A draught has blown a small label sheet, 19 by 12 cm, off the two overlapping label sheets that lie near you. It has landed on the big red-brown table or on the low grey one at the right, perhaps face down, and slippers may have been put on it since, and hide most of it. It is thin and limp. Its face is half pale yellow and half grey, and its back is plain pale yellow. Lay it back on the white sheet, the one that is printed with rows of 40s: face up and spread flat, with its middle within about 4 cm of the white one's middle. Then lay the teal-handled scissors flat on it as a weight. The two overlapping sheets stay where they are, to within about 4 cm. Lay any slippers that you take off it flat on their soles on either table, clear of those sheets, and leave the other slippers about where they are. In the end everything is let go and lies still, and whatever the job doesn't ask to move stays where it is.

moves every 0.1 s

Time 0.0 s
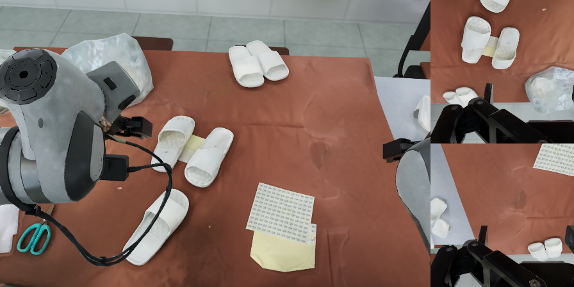C550 R598643363503589546400499508088e572598217 L456639374503586550400500507088e458601223

R481513510498494499500
R461527521495487499500
R450535529494485499500
R455531528495486499500
R457528525495486499500
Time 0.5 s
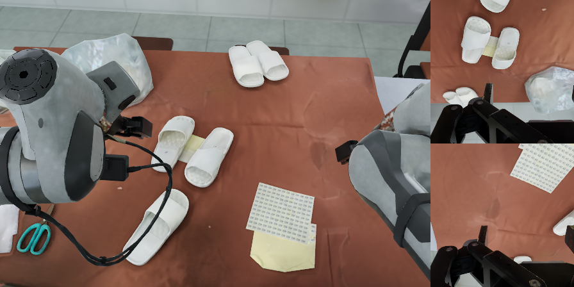C550 R578658374495593538401501485088e580586231 L456639374503586550400500507088e458601223

R455529525494486499500
R455530527494486499500
R455530527495486499500
R455530525495486499500
R455530525494486498500
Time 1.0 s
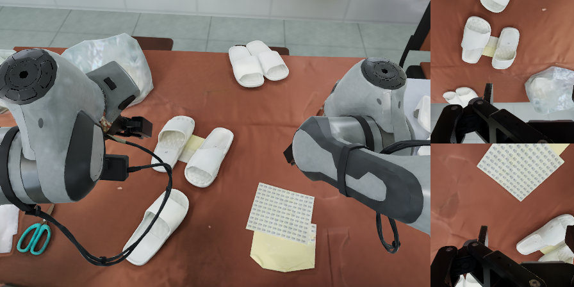C550 R554674387489596525409501458088e581574260 L456639374503586550400500507088e458601223

R455529526495485498500
R456529527495486498500
R456530526496486497500
R455530526496486496500
R455530527496486495500
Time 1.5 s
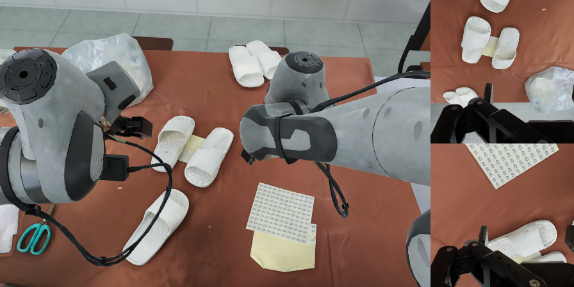C550 R530691401490598514424501435088e572574292 L456639374503586550400500507088e458601223

R457530527496486495500
R456529527496486495500
R456530526496486495500
R456530526496486495500
R456530527496486496500
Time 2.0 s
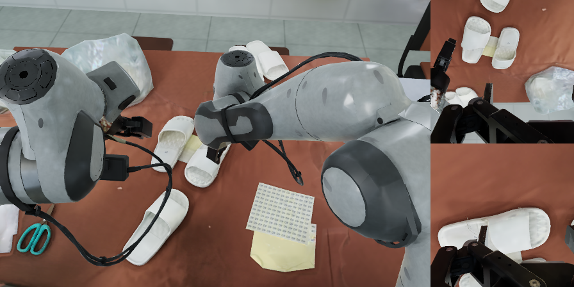C550 R507708415495600505445501416088e560586318 L456639374503586550400500507088e458601223

R456529527496486496500
R456530526496485495500
R475517516498492496500
R493503507
R506493500
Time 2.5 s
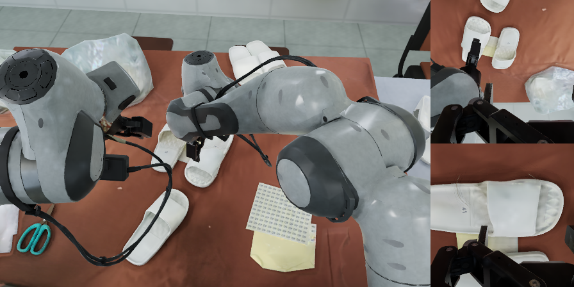C550 R494717424500600500459500409088e551600332 L456639374503586550400500507088e458601223

R503497498
R500504498
R500502500
hold
hold
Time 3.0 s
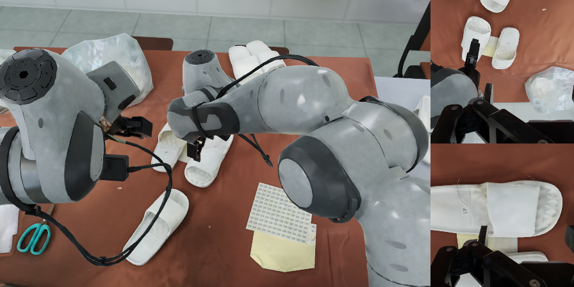C550 R494717424500600500459500409088e551600332 L456639374503586550400500507088e458601223

hold
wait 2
R504515504499499501500
R508529509499498501500
R506540509
R499539504
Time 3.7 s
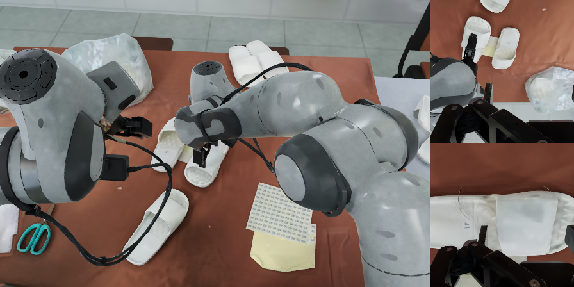C550 R497729425499600499460499408088e551605336 L456639374503586550400500507088e458601223

R496525499
R498516501
R501505503501500500460
R500501502501499500460
R499500501500499500460
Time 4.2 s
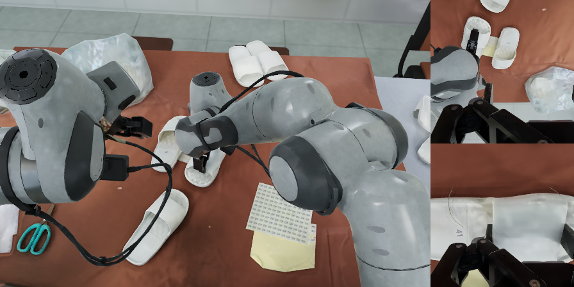C550 R496735426499600500461499408074e550608338 L456639374503586550400500507088e458601223

R500500500500500500460
R500500500500500500460
R499500500500500500460
R499492500500500500460
R500483500
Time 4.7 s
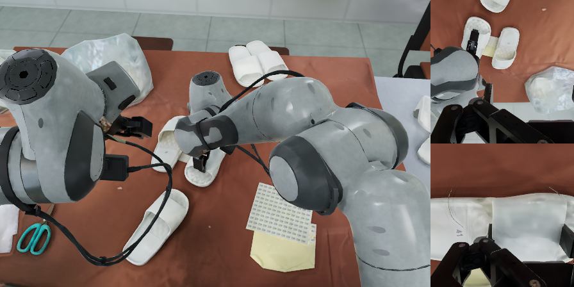C550 R496734426499600500461500408072e550608338 L456639374503586550400500507088e458601223

R500466500
R501456499
R501472498
R501494498
R500508499
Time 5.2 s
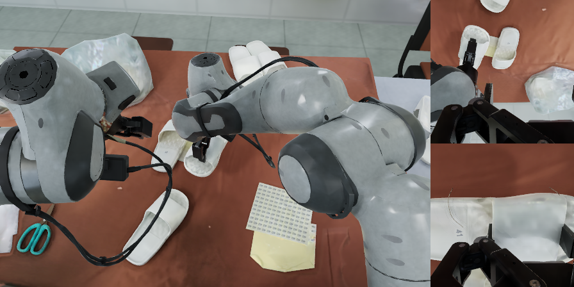C550 R496722425500600499461499408071e552602334 L456639374503586550400500507088e458601223

R499502501
R500495500
R500497499
R500502500
R500502501
